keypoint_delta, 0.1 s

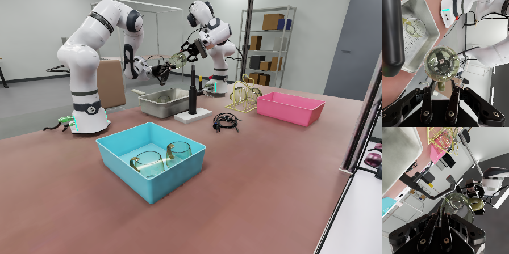R -111 153 1300, 79 -27 -56, 27 -67 70, 7. L -66 101 1372, -87 48 13, -49 -86 -14, 46. Camera 429, 0 40 91, 100 -1 0

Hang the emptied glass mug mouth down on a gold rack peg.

R500500500502495505498504495 L491510506498497500503504501
